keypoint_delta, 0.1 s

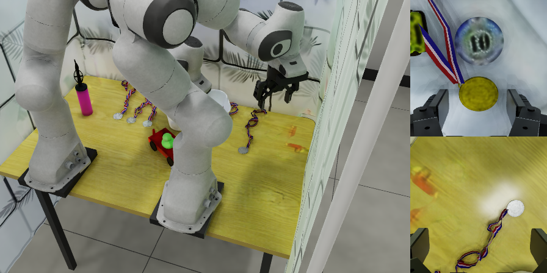R 228 809 1020, -1 100 0, -93 -1 -37, 85. L -76 1001 1198, -12 99 8, -54 0 -84, 51. Camera 1025, 1 68 73, 100 -1 0

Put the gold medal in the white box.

R500500500504500502496500498 L502498499499500496504500503
